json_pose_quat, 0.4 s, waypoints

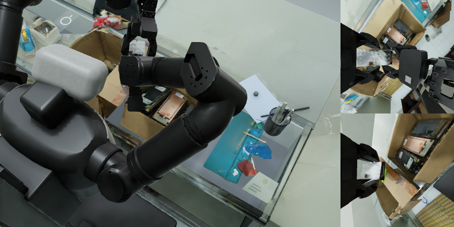R 391 49 270, 48 44 -76, -57 81 10, 64. L 406 55 292, -34 5 -94, -59 77 26, 62. Camera -163 -460 1216, 42 27 -87, 54 -84 0
{"right": {"position": [0.391, 0.049, 0.270], "rotation": [0.314, -0.266, 0.899, 0.150], "gripper": 0.064}, "left": {"position": [0.406, 0.055, 0.292], "rotation": [0.154, 0.329, -0.928, -0.083], "gripper": 0.062}}

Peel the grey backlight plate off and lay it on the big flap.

{"right": {"position": [0.391, 0.049, 0.271], "rotation": [0.316, -0.266, 0.898, 0.149], "gripper": 0.052}, "left": {"position": [0.404, 0.053, 0.304], "rotation": [0.143, 0.318, -0.936, -0.047], "gripper": 0.055}}
